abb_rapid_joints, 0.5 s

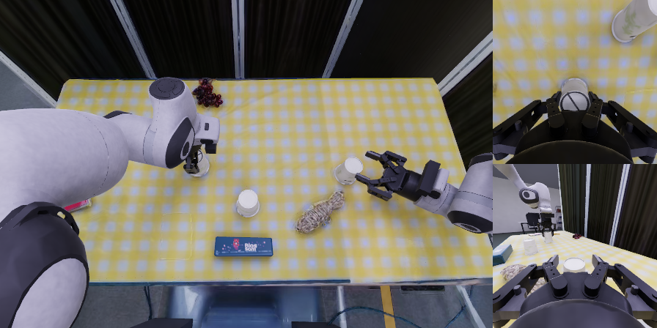R joints -30 37 -8 -123 83 90 155, 513 -340 98, 49 86 -12, 87 -50 -1, 72. L joints 0 22 -10 -127 4 147 33, 537 150 59, -3 -2 -100, -100 0 3, 58. Camera 197 -3 835, 39 0 -92, 2 -100 1
T_ROB_R: MoveAbsJ [-30.0,36.7,-7.8,-123.1,82.8,90.0,154.9], vmax, fine, tool0;
T_ROB_R: g_MoveTo 72.1;
T_ROB_L: MoveAbsJ [-0.1,22.3,-9.7,-126.7,3.7,147.1,32.7], vmax, fine, tool0;
T_ROB_L: g_MoveTo 58.1;

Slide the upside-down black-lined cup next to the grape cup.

T_ROB_R: g_MoveTo 72.0;
T_ROB_L: MoveAbsJ [-7.0,10.1,-13.7,-145.1,2.5,153.9,21.9], vmax, fine, tool0;
